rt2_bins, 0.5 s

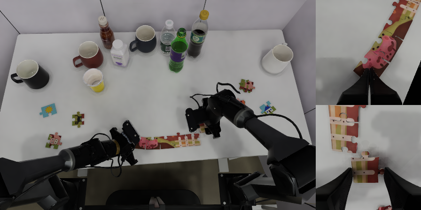R 224 -201 36, -2 0 -100, 98 18 -2, 54. L 159 67 14, 27 -45 -85, -84 -55 2, 0. Camera -3 -2 848, 35 -3 -94, -2 -100 2

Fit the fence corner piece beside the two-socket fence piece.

0 108 123 122 128 128 113 145 128 128 128 128 128 128 255
